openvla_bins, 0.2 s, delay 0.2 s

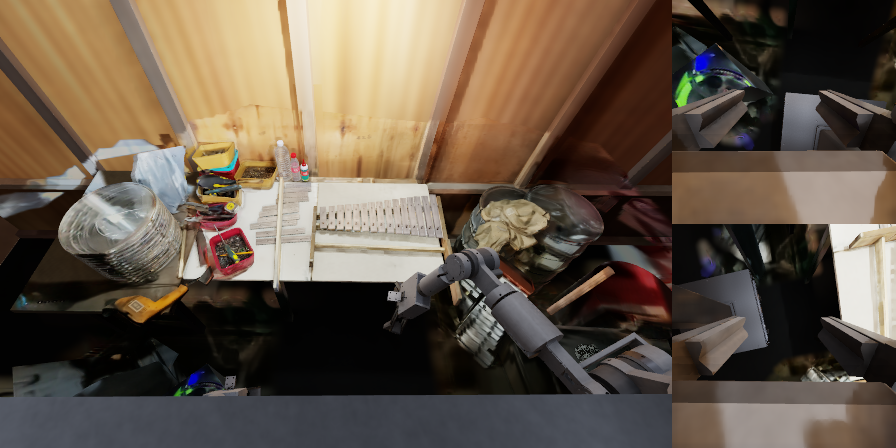R 158 267 960, -29 51 81, 21 -79 58, 74. L -298 524 994, -3 37 93, 100 -7 6, 74. Base. Camera 1273, 0 -59 -80

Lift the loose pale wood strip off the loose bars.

128 128 128 128 128 128 255 128 128 128 128 128 128 255 136 128 128
